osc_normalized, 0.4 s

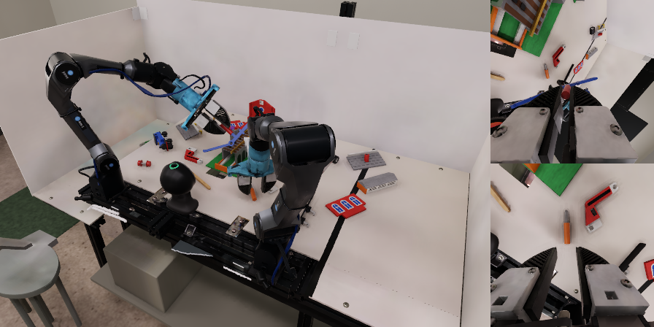R 155 -149 205, 20 17 -97, 64 -77 0, 34. L 225 -3 336, 16 -80 -58, 48 -45 75, 13. Camera -543 -509 840, 71 40 -57, 49 -87 0

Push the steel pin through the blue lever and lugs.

[0.021, 0.026, -0.090, -0.001, -0.001, -0.013, 0.27, 0.000, 0.000, 0.000, 0.000, 0.000, 0.000, 1.00]
